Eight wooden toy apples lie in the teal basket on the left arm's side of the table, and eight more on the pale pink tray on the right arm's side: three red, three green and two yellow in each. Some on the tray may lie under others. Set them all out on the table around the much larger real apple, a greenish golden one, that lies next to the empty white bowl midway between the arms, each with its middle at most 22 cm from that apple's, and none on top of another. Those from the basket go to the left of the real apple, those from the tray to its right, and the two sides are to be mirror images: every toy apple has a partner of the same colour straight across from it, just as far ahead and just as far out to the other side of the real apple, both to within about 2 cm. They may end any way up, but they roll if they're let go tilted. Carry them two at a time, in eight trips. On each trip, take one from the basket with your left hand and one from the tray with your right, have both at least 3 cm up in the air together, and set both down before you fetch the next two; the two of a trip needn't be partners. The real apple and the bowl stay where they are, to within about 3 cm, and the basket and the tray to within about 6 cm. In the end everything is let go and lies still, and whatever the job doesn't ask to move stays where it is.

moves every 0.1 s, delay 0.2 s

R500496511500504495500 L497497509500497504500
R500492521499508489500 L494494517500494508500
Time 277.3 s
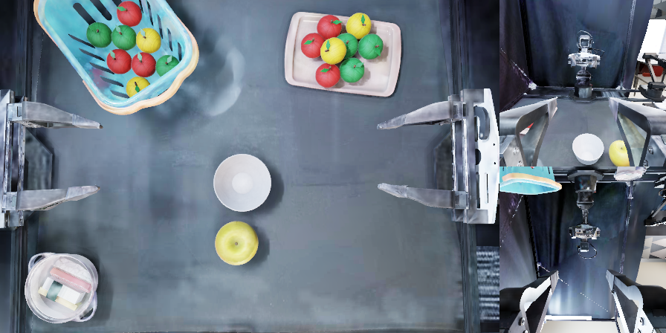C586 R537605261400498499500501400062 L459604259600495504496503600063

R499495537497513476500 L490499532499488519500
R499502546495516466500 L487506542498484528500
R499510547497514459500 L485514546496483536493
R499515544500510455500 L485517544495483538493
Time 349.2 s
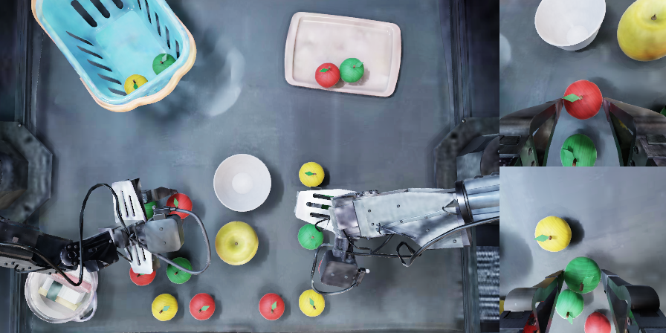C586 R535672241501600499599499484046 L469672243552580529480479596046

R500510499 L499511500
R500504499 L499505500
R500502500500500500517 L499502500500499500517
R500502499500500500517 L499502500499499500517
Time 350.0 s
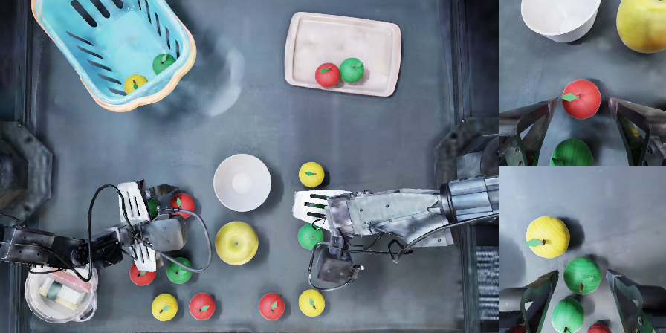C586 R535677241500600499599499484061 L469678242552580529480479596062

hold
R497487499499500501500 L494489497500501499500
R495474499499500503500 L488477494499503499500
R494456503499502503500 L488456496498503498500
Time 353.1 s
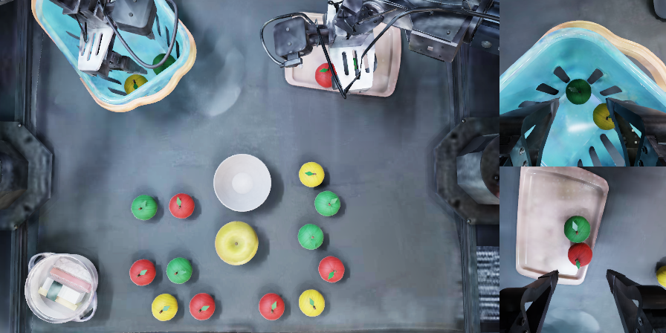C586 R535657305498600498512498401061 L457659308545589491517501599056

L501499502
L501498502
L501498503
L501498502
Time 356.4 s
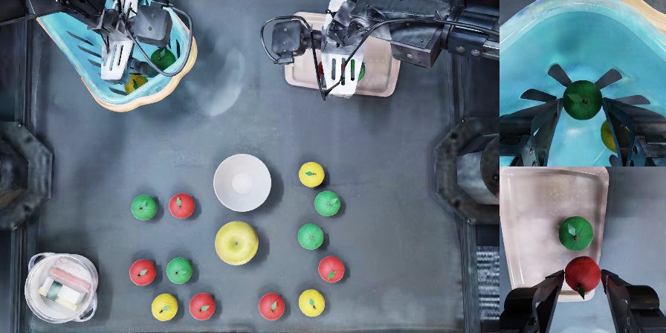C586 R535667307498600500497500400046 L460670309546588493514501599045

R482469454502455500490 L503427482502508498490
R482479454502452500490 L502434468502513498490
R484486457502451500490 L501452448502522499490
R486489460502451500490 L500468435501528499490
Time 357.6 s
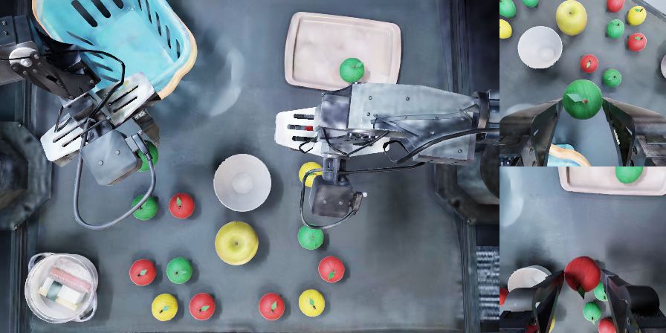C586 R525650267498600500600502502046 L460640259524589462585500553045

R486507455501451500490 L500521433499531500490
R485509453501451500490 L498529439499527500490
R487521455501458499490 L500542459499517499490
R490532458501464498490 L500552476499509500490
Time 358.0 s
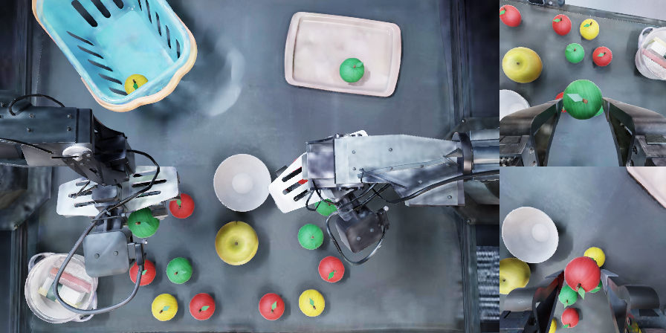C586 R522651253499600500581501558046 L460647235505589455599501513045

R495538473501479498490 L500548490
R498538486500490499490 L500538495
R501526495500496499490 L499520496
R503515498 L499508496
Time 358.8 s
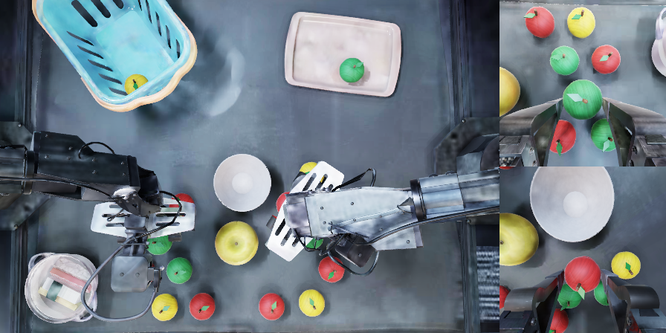C586 R519664241498600500554501584046 L460666228500589454600501502045

R504505498 L499499496
R503505498 L499499496
R503505498 L499499497
R503505498
R503505498
R503505498
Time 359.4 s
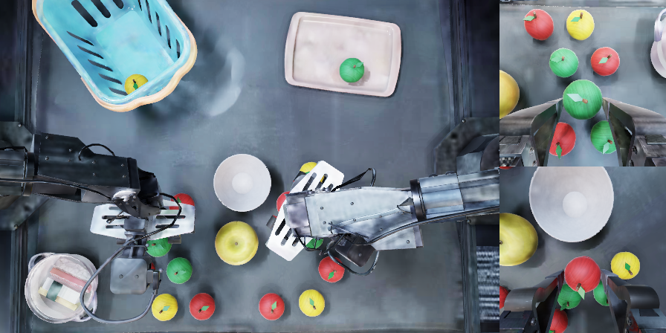C586 R519664241498600500554501584046 L460666227500589454600501502045

R503504498
R503503498
R503503498
R502503498
R502503498
R502503498
R502502498
R502502498
R502502498
hold
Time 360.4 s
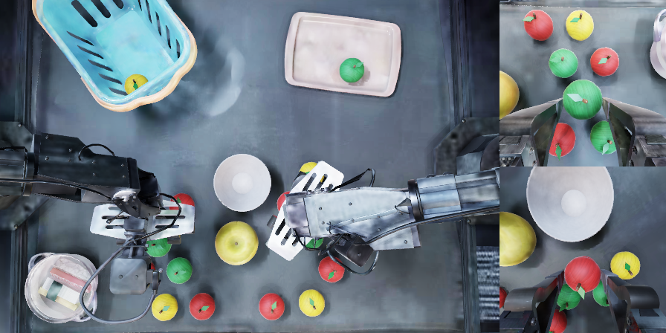C586 R520665241499600501554500584046 L460666227500588453600501501045

hold
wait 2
R500511500 L500511501
R500522500 L500521501
R499526500 L500527501
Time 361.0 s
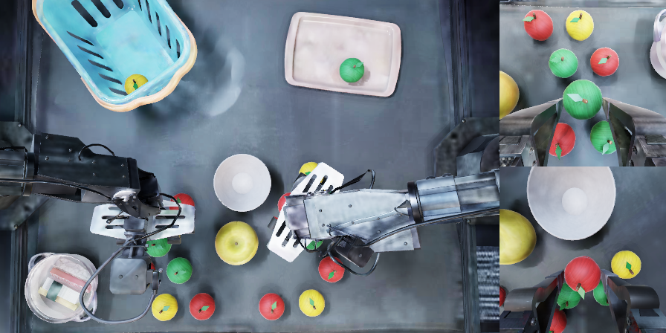C586 R520666240499600501553500585046 L460667227500588453600501501045

R499524500 L500526501
R499520500 L500522501
R500517500 L499519500
R499510500 L499512500
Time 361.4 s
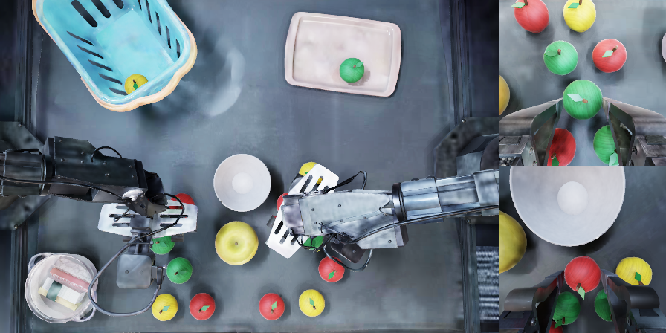C586 R520674240499600501553500585046 L460674227500589453600500500045

R500505500 L499507501
R500504500500500499517 L499504501500499500518
R500504500500500499517 L498503501500499500518
R500503500500501500513 L498503500500499501514
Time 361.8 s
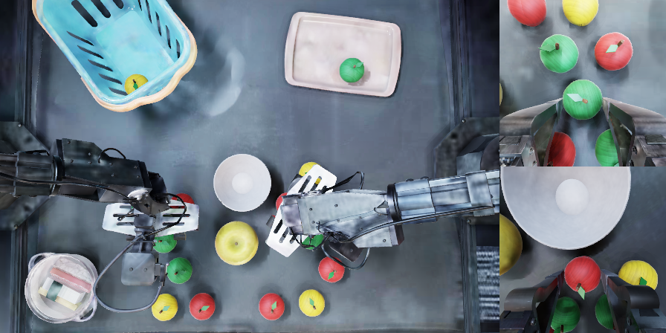C586 R520676240499600501553500585047 L460677227501588453600500501047

L499502501
L499502501
L499502501
hold
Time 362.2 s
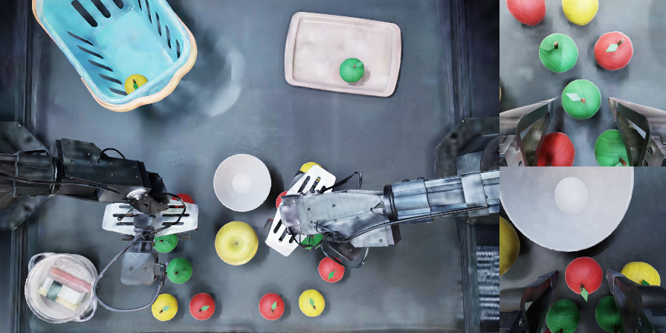C586 R520677240500600501553499585061 L460678227501588453600500501062

R498485500499500501500 L502488505500498499500
R494470499499500503500 L506474511500496498500
R497451505499504503500 L505452518500493498500
R500441511499507503500 L505437523501490498500
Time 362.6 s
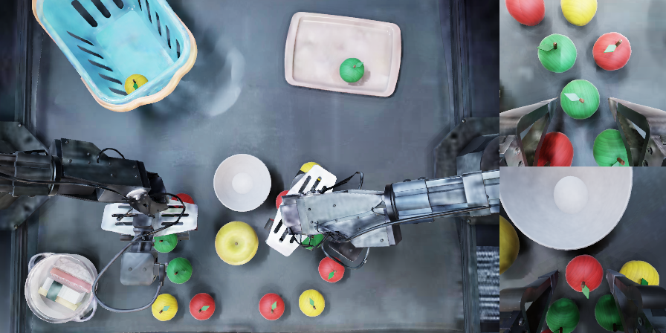C586 R520676240500600501553499585061 L460676227500588453600500502062

R512443529499521501500 L501432535503481500500
R520450546499533500500 L497433545505472502500
R523460554499542501500 L494446554507462506500
R524468554498545501500 L494456558507457508500
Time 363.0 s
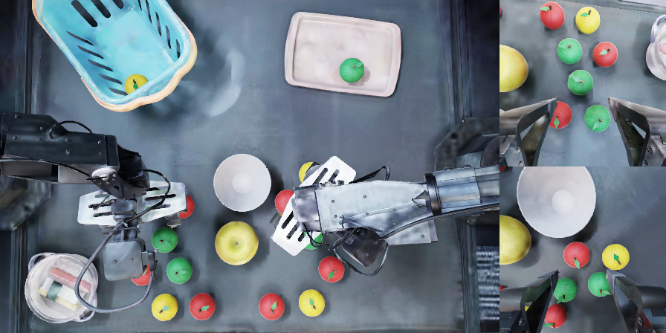C586 R523659245499600500565500576061 L459657235506589456598502519062

R523475549498546500500 L494467556506455510490
R522478546498546500500 L494473555505454510490
R522482544498546500500 L494479553503454511494
R521484543498546501500 L494483552501454512500
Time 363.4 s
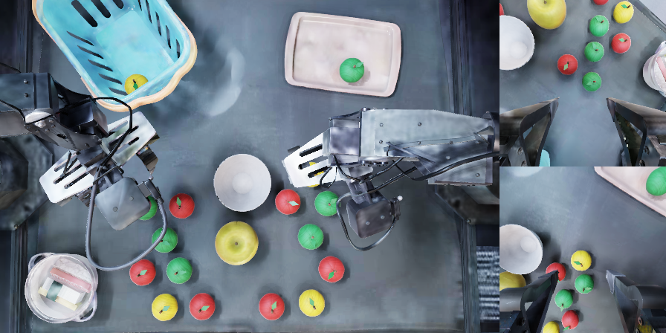C586 R529648263499600500595501531061 L455643253514594468574511567056

R519484544498546501500 L495487552498454512500
R518484544498546502500 L495491552496454512500
R518484546499546502500 L495495553494453511500
R518485547499547503500 L494496555493453510500
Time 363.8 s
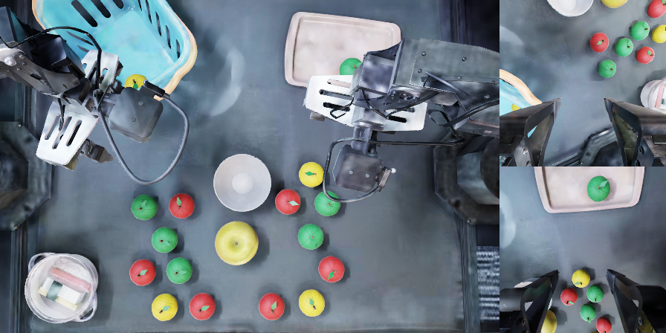C586 R535642278498600499597501475061 L451639270514596475523521595052

R519489550499546502500 L493500558492453508500
R520494553499546502500 L493506561491453506500
R518508545499537501500 L493522553492462504500
R516520537499529500500 L494537543494471502500
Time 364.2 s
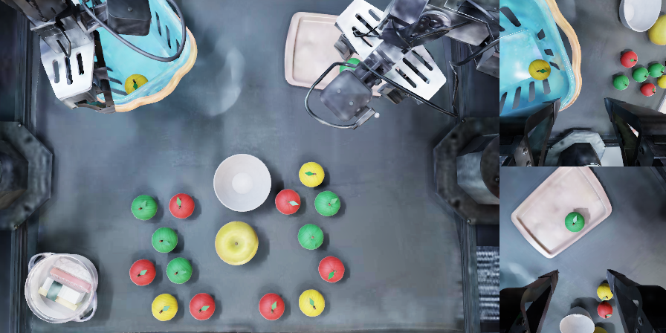C586 R542639295498600499568501426061 L447639287516595474464530588052

R509528521499516500500 L496541525497484501500
R504532510499507500500 L498539512499493501500
R500521504 L500524505
R500510503 L500512503
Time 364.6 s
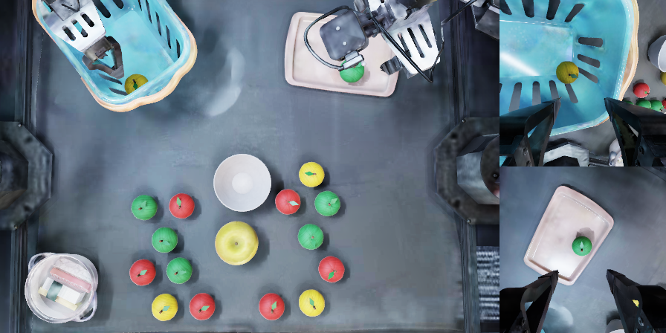C586 R547646307498600499542500409061 L445650299521594473438534570052

R500503503 L500504503
R500501503 L499502502
R500501503 L499502502
R500501503 L500501503
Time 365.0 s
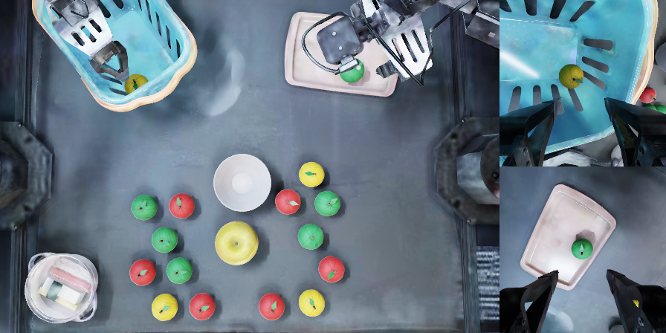C586 R547649307497600499542500409061 L445654300521594473437534570052

R500501503 L500501503
R500501503 L500501503
R500501503 L500501503
R500501503 L500501503
R500501503 L500501503
R500501503 L500501503
R500501503 L500501503
R500500502 L500501503
R500500502 L499500502
L499500502
L499500502
hold
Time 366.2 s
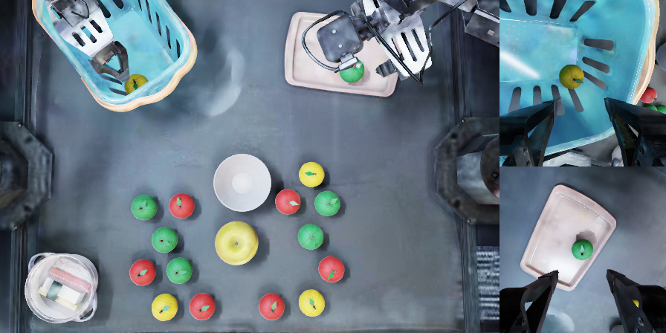C586 R547650307497600499541500409061 L445655300521594473437534570052

hold
R499513502500504500500 L499513502500501499500
R499527502500507500500 L500525503500502498500
R500547501500511499500 L500540501501502498500
R500558501500514498500 L500548499501502497500
R500551500500509498500 L502541496
R500539499500503499500 L503532494
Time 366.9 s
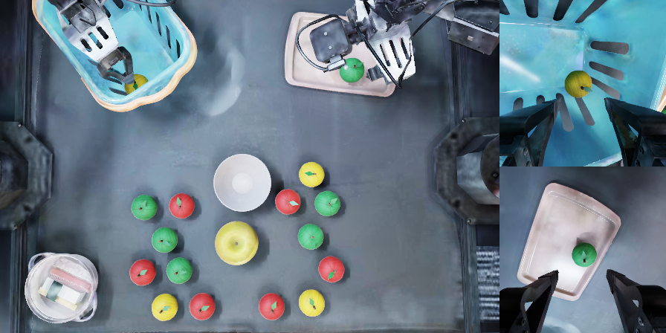C586 R547660309497600499531500405061 L445664301523594474440534572052

R500528498 L504523493
R501523498 L505520492
R501514498 L499517492499502502500
R501507497 L498510493499501502500
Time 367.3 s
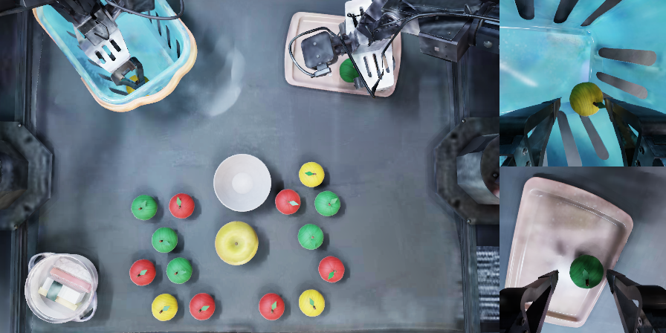C586 R547674309498600499525499403061 L447673301526593476441536572053

R501502497500500499468 L496507491497501503477
R500501498500499499468 L496506491497501503477
R500501498500499500480 L495507491497501503487
R501501497500499500485 L494507491497501503489
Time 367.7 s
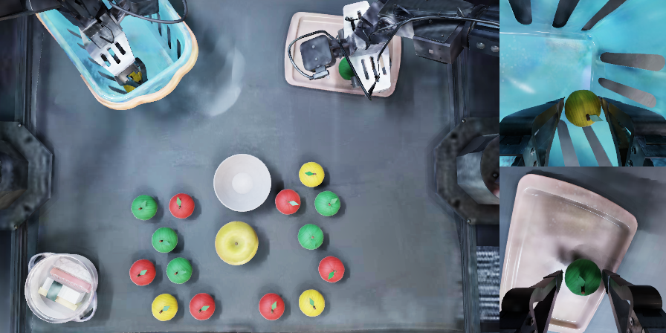C586 R547676309498600499524499403048 L448675301527593477441535573043

R500501498500499500485 L495507491497501503489
R500501497500499500485 L494507491497501503489
R498487499501499501490 L497493493498501502490
R496474501502499502490 L499479495499501501490
R495456499502498502490 L498459494
R495445497502498502490 L501441498
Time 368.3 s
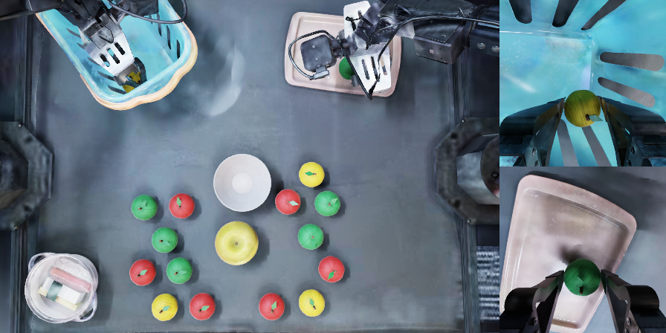C586 R547675309499600499524499403046 L448674301526593476441535573042

R489446476501495501490 L503425496502504499490
R483451456501491501490 L503418492502506499490
R477461437501488502490 L506429477502520499490
R475469429501488502490 L508442465502533499490
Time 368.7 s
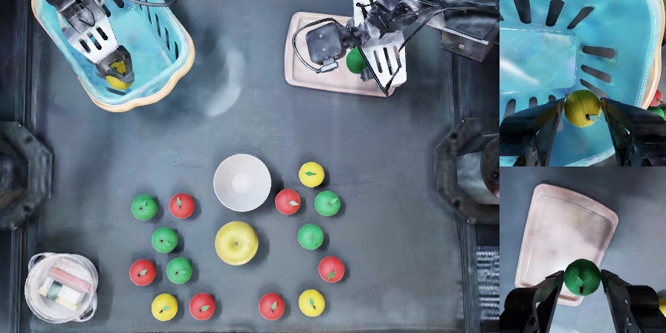C586 R546659305498600499526500403046 L447656299524594474442535573042

R474475426500490502490 L511465459501544500490
R475480425500491501490 L511481459501548500490
R475486425500493501490 L511493461501550501490
R475490424500494500490 L511497462501550500490
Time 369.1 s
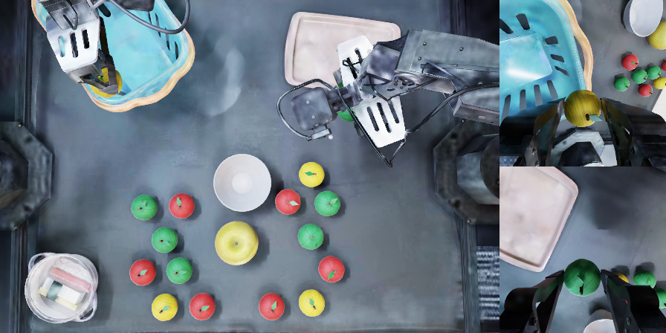C586 R538650281498600499537500407046 L449639289512594467475535590042

R475494424500495500490 L511500463501550500490
R475495423500496500490 L510502463501550500490
R475497423 L511504462501550500490
R475498423 L511506461501550500490
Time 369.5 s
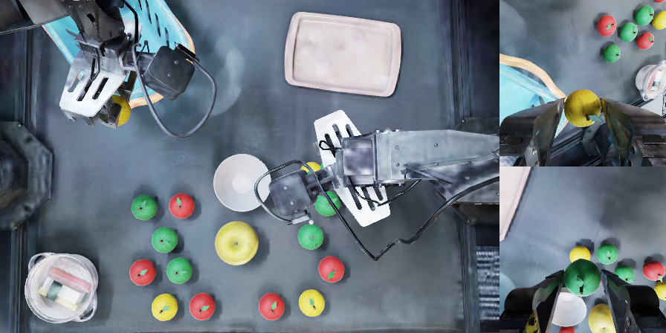C586 R531648254499600498541499409046 L452639277491594467532534588042

R476504423499497501490 L511515458501549500490
R476509423499497502490 L512523456501547500490
R480521438499497502490 L509542466501533500490
R484531451500496502490 L505558477500520501490
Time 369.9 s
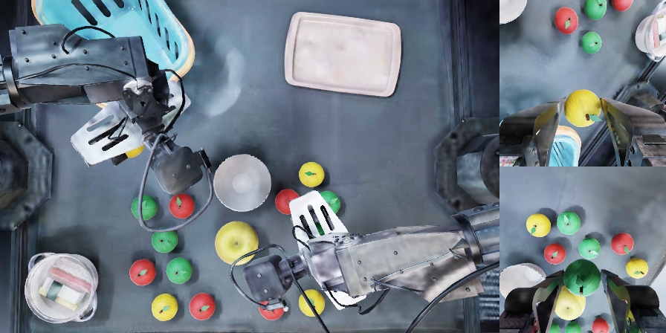C586 R523650228500600498542498409046 L455644264473594478577535553042

R491535473 L501555490500508501490
R496533488500499501490 L498545495500503501490
R500519496 L498525496
R501508498 L498510496
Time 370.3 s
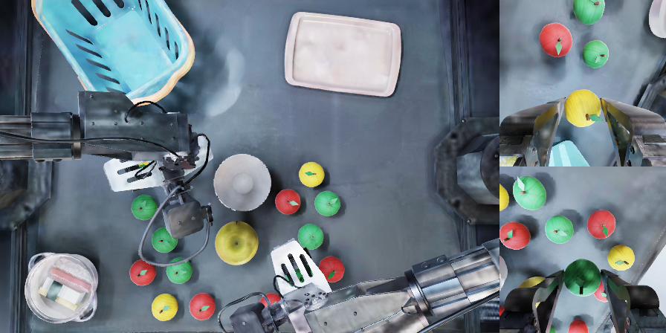C586 R519662214500600498545498411046 L458661257468594486587535534042

R501500498 L498502496
R501499498 L497500496
R501498498 L497500496
R501498498 L498499496
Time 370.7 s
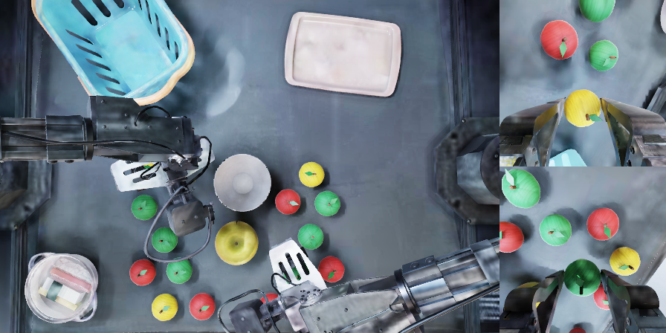C586 R519666213500600498544498410046 L458666257468594486587535534042

R501497498 L498499496
R501497498 L498499496
R501497498 L498499496
R501497498 L498499496
R501497499 L498499496
R501498499 L498499496
R500497500 L498500497
R500497499 L498500498
R500497499
R500497499
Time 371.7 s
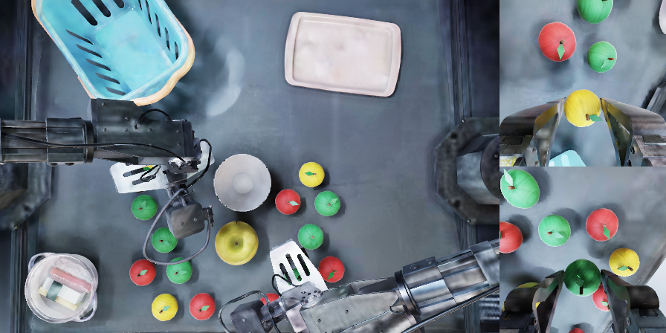C586 R519666213500600498545498411046 L457666257468594486587535533042

R500497500
R500497500
R499497500
R499498500
R499498500
R499507500 L502509499
R499517500 L502520497
R499523500 L502526497
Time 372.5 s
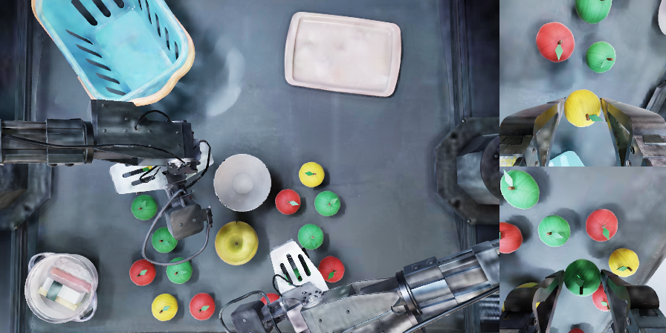C586 R519666213500600498545498411046 L457666256467593486587535533042

R499526500 L500527497
R500523500 L500523499
R500520500 L500519499
R500513501 L499513500
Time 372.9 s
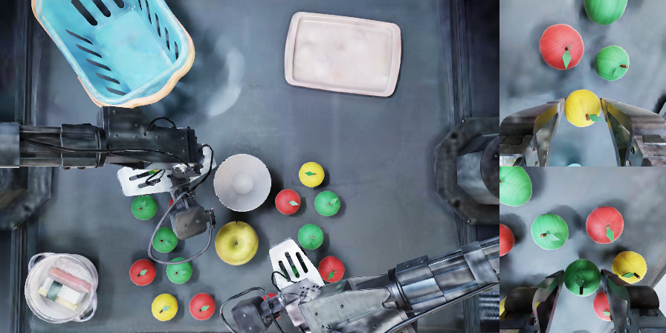C586 R519672213499600498545498411046 L458674256468594486588534533042

R500507501 L499507500
R501504501500500499517 L498505500500500501521
R501504501500500499517 L499505500500500501521
R501504501501500499513 L499505500500500501515
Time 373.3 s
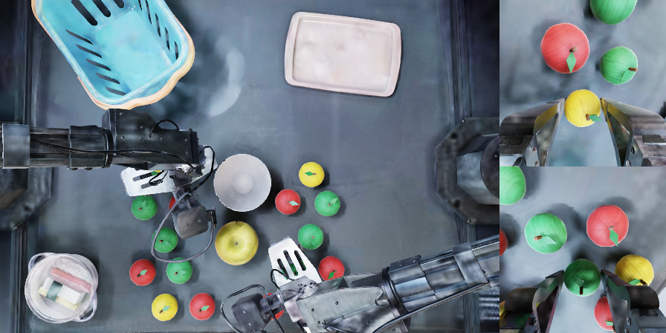C586 R519675213499600498545498411047 L458676255469594486588534533045

R500503501 L498504500
R501503501 L499503500
R500503500 L499503500
R501503500 L499503500
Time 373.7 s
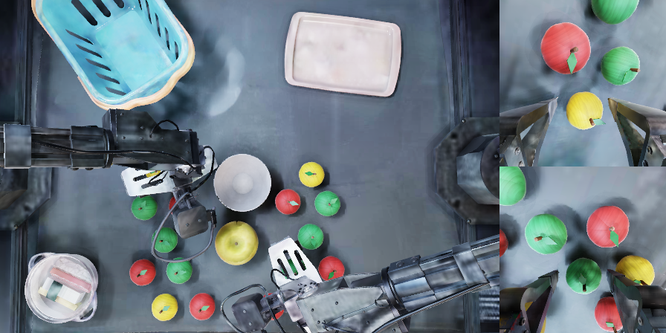C586 R519676213499600498545499411061 L458677255469594486588534533062

R498488499499500501500 L506488502500499500500
R495471497499500502500 L513472504500499498500
R503452501 L505454504501492496500
R512441504 L492442504502486495500
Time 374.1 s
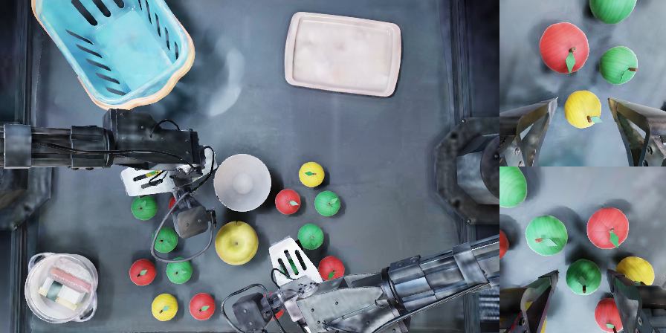C586 R519675213500600498545499411061 L458675255468594486588535533062

R530439511499499501500 L475440504505471492500
R544443516 L462444503507460490500
R555450521500498500500 L458453503510453488500
R559455522500497500500 L459461503511451489500
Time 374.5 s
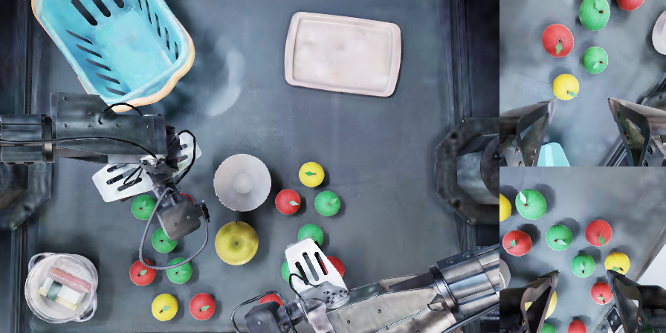C586 R526656216498600498545499411061 L454657255478596484580527554062

R560462523500497499500 L458467503513451492500
R560467524500497499500 L456471502514452494500
R548487519501497498500 L460486501512463498500
R536505513501497497500 L465501502510473500500
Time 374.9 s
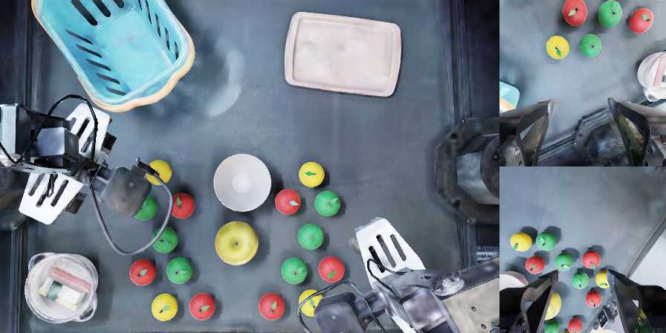C586 R546639224497600497547499412061 L439642255498600492534508594062

R520511507501498497500 L481506503506486502500
R508508503 L493505503503494501500
R502505500 L500503502
R499504499 L501503503
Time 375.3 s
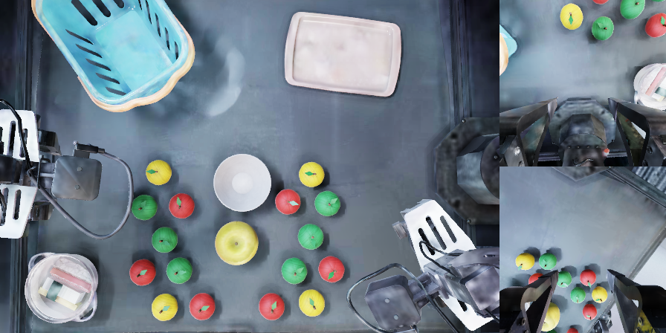C586 R557637229498600497548498412061 L428639254501600501506499600062

R499504499 L502503502
R499503499 L503502502
R499503499 L502503502
R499504499 L502503502
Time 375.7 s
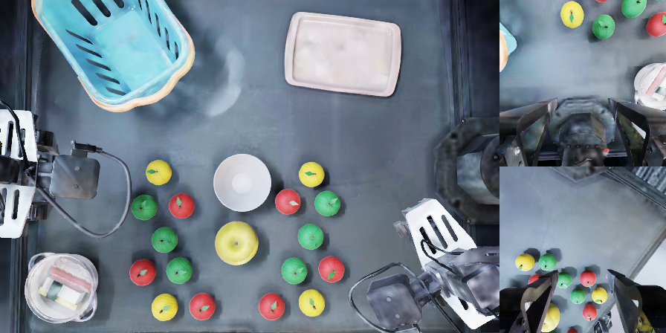C586 R557638229498600497548498413061 L427640254501600501505499600062

R499503499 L502503502
R499503499 L503502502
R499504499 L503503502
R499504499 L503502502
R499503499 L502502502
R499503499 L502502502
R499504499 L502502502
R499504499 L502502501
R499503499 L502502501
R499504499 L502501501
R499504499 L502501501
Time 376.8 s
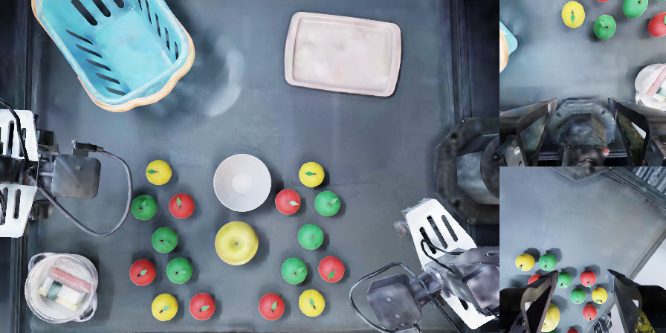C586 R557638229498600497548498413061 L428640255501600502504498600062

R499504499 L502501501
R499503499 L502501501
R499503499 L502501501
R499503499 L502501501
